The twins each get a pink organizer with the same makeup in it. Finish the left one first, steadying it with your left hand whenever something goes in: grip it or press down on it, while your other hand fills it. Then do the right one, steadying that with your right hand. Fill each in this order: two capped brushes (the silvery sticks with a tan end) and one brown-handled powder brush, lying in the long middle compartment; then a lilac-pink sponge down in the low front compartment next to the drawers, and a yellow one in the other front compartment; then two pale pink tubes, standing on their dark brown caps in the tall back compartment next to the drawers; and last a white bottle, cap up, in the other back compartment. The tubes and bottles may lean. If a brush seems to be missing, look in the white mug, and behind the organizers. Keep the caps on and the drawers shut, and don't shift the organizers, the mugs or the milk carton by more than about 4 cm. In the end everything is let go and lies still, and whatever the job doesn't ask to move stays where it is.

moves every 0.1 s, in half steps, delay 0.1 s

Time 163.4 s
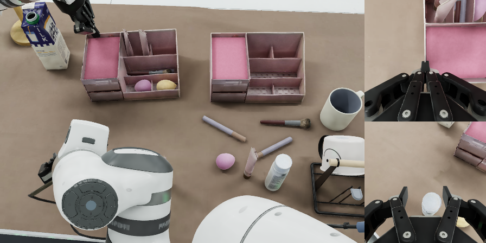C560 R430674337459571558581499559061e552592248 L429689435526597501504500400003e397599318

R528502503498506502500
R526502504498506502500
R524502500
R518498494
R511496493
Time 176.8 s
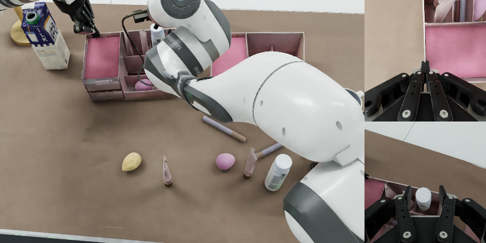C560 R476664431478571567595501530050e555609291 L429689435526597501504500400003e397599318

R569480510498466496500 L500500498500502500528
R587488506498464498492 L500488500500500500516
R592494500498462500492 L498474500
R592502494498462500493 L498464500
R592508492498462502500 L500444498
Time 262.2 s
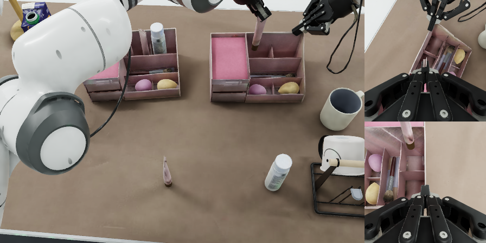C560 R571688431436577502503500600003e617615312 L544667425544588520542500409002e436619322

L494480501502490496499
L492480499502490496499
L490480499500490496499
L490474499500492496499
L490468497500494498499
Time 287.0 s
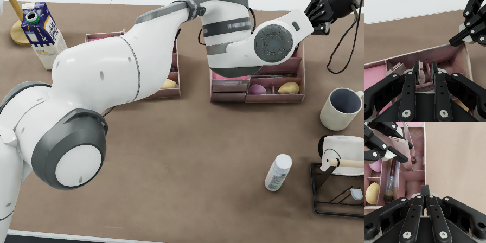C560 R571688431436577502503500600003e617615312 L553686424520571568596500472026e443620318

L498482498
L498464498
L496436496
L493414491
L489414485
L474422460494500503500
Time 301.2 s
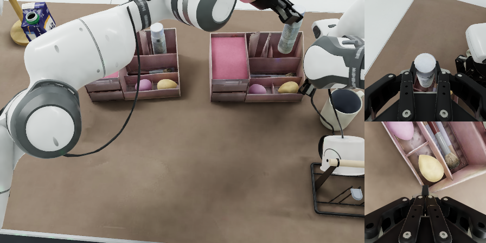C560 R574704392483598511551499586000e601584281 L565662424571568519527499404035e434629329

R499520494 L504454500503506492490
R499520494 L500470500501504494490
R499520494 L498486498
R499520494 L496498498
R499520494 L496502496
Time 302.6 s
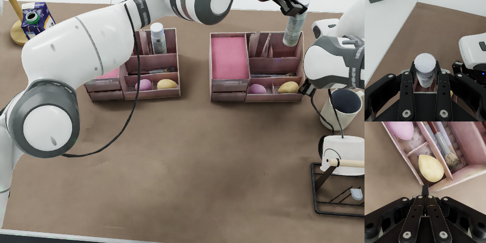C560 R574704392483598511551499586000e601584281 L566656424574564518524499403035e434629329

R499520494
R499520494
R499520494
R499520494
R499520494
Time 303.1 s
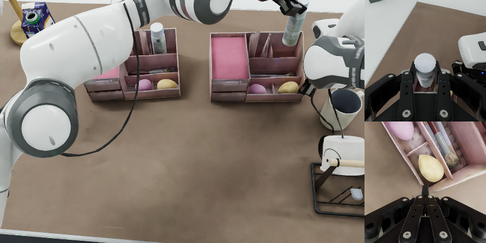C560 R574704392483598511551499586000e601584281 L565655423574565518524499403035e433628329

R499520494
R499520494 L501522508
R499520494 L501542514
R499520494 L502566522
R499520494 L503582530
R499520494 L506592526
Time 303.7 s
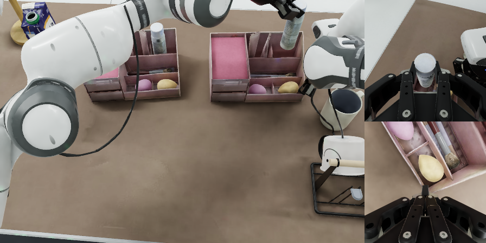C560 R574704392483598511551499586000e601584281 L565660424574566517524499403035e433629329

R499520494 L508594519
R499520494 L509592513
R499520494 L507588507
R499520494 L505572506
R499520494 L505560506
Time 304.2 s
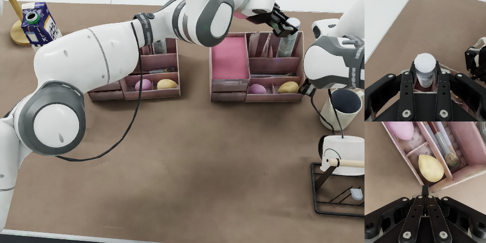C560 R574704392483598511551499586000e601584281 L565677426574565517524498403035e433635332

R499520494 L503542506
R499520494 L505530506
R499520494 L505518506
R499520494 L505512508
R499520494 L505510508
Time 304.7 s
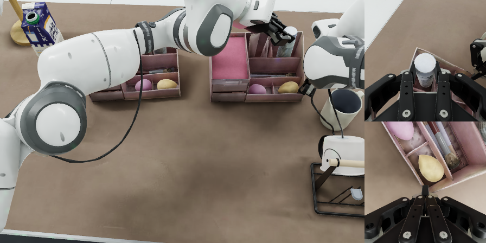C560 R574704392483598511551499586000e601584281 L565683425574565517524498403035e432637333

R499520494 L505510508
R499520494 L505510508504498500520
R499520494 L505510508504498500520
R499520494 L505508508504498500520
R499520494 L506506503504500500513
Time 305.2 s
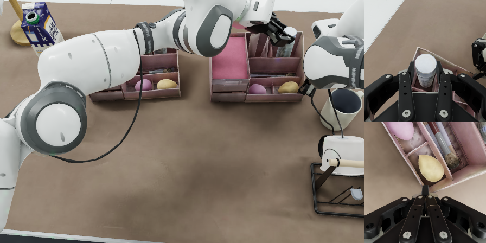C560 R574704392483598511551499586000e601584281 L565683426574565518525498403048e432637333

R499520494 L506506501
R499520494 L504506502
R499520494 L502504502
R499520494
R499520494 L500498504
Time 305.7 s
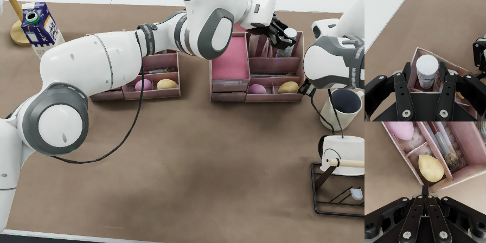C560 R574704392483598511551499586000e601584281 L565684426574565518524500403055e433638333

R499520494 L500498504
R499520494 L500498504
R499520494 L500482504500500500508
R499520494 L500466502500500500508
R499520494 L500464500498500500509
R499520494 L500468496
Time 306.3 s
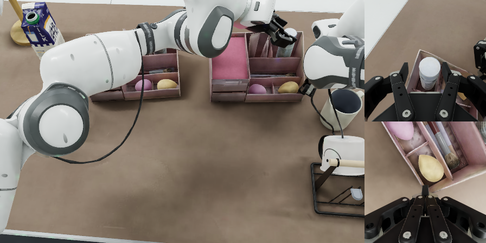C560 R574704392483598511551499586000e601584281 L565682427575564520525501403063e433638332

R499520494 L497472490
R499520494 L497474488
R499508494 L495474486494502505500
R499494494 L495474486494502505500
R501478494498500502522 L495472486494502503500
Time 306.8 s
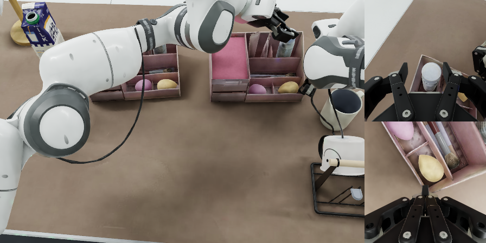C560 R574704392483598511551499586000e601584281 L566678428575563520525502403064e434637332

R501460494498500502522 L495472486494500503500
R508430495498500502540 L495476486494500503506
R514406497498500502530 L495478484492500503506
R516400499496500502520 L495480484492500503505
R524392502496500502530 L493482485492500503500
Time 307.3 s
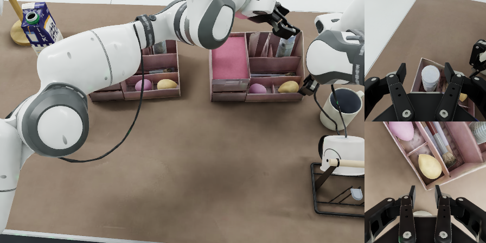C560 R575698392484598512552498586040e601583278 L566674428575563521525503403070e434636331

R528392503496500504521 L493482485490500503500
R533392505497500506520 L493482485490500503500
R522418504497498506507 L493484487490500503500
R533406507497496506522 L462462475490500503510
R541390510497496508522 L430440462490500503510
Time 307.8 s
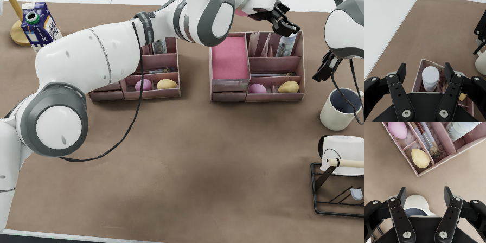C560 R582681394486598512553497584067e601580272 L565672428575563521525503403070e431633331

R547382512497496508520 L407436452490500503518
R549378512497494508508 L391446444492500505509
R543386510499494508500 L386464436493500507508
R522416504499494508500 L416488439493500507500
R518424502497494508500 L420496435493502507500
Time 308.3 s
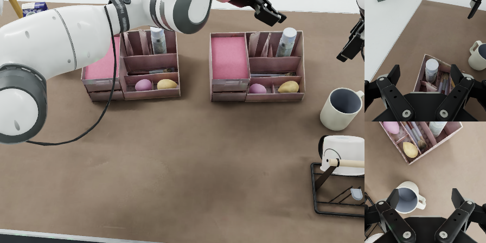C560 R592665397486598512554497584088e602580271 L552660426576562521525502403088e419622331

R518424502497494508500 L420494435492502505500
R524416504497492508500 L416488435494502505500
R516432503497492508500 L402484437496502504500
R506452501499492508500 L396484435499502506500
R496472498497492508500 L396486433499500506500
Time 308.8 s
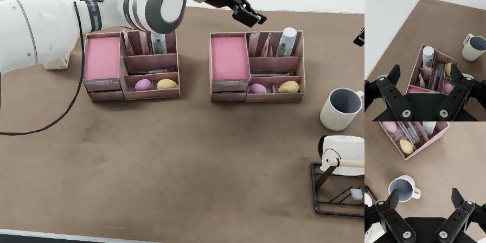C560 R597655399486598512554497584088e603580271 L539656421576562519525500403088e405612328

R490482497497492508500 L395490431499500508500
R490484497497492508500 L402492433499500508500
R490484497497492508500 L410496436499502508500
R492484499499494508500 L427502442499502508500
R496490502499496506500 L439508447499502508500
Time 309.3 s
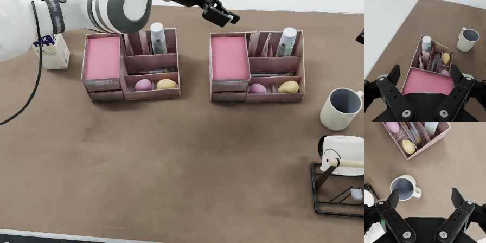C560 R597652398484598511552499585088e603580271 L521649415576562520525500403088e390603321

R496496504 L449510450497500506500
R496502502 L458510452497500506500
R496504502 L462510455499500506500
L466510459499500508500
L469510463499500508500
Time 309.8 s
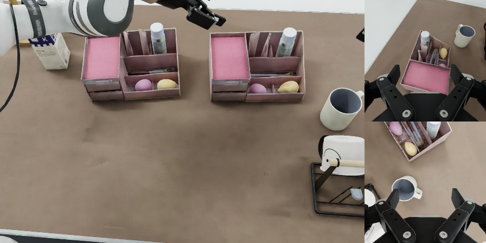C560 R596652399482598510551500586088e604580271 L515648413576562519525499403088e384600318

L471510464499500508500
L471512464499500508500
L471512462499502508500
L475516464499502508500
L481516468499502508500
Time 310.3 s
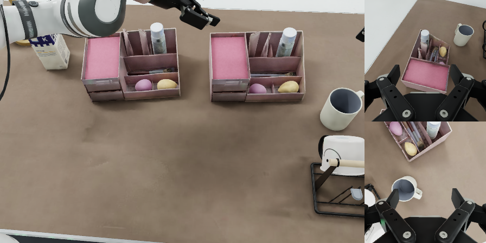C560 R596652399482598510551501586088e604580272 L512647411577561519525500403088e381599316

L485518467497500508500
L489518469497500508500
L489518469497500508500
L489516471499500508500
L488514475499500508500
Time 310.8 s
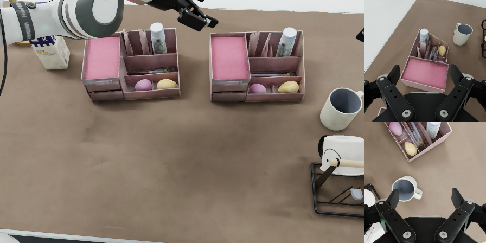C560 R596652399482598510551501586088e604580272 L511647410576562519525499403088e380599315

L488510483501500508500
L493506493
hold
hold
hold
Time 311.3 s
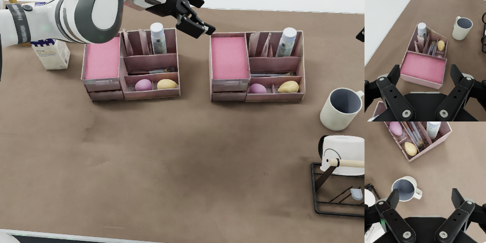C560 R596652399482598510551501586088e604580272 L510649407574565519525501403088e381596311

L502498504
L502498504
L502498504
L502498504
L502498504
L502498504
L502498504
L502498504
L502498502
hold
L504500500
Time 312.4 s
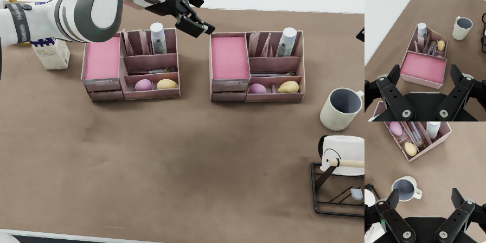C560 R596652399482598511551500586088e604580271 L509649407574565519525500403088e381596312

L504500500
L504500500
L504498500
hold
hold
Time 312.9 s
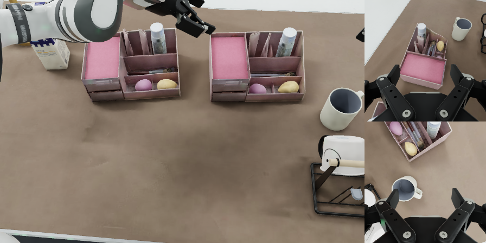C560 R596652398482598510551500586088e604580271 L510649407574564519525500403088e380596312

hold
hold
hold
hold
hold
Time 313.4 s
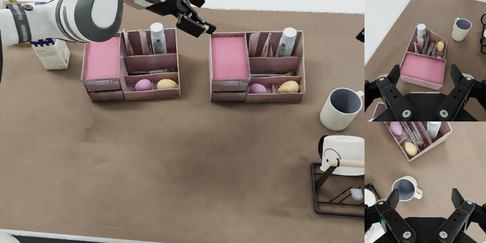C560 R596652398482598510551500586088e604580271 L510648407574564519525500403088e381596312

done
